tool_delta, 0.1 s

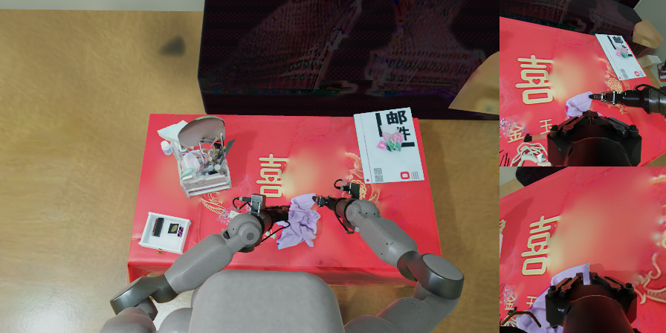R 242 1397 464, -39 80 45, 91 42 3, 12. L 128 1256 385, 52 72 46, 85 -43 -30, 0. Camera 1426, -1 92 40, 100 1 0

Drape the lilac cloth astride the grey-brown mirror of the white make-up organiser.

R522503509500505500488 L500500500
